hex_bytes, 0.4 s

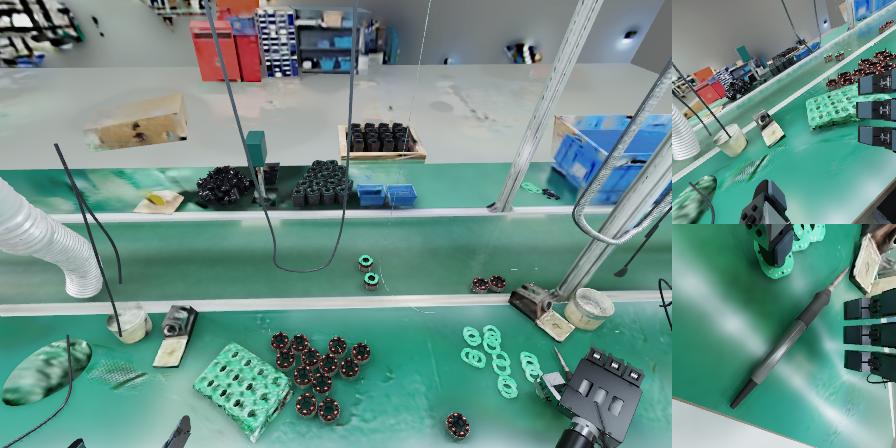R 545 789 314, 17 98 10, -98 17 -9, 97, tips -114 -49 141, -145 -155 136, -122 -178 135, -95 -196 128. L -408 675 176, -30 35 89, 95 3 31, 114, tips -111 41 144, -161 174 130, -136 197 130, -109 215 122. Base. Camera 816, 0 66 75, 100 0 0

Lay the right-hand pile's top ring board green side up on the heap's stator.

9127E97ED80380880027F800800800800800800800800800800800800800800800800800800000800800800800800800800800800800800800800800800
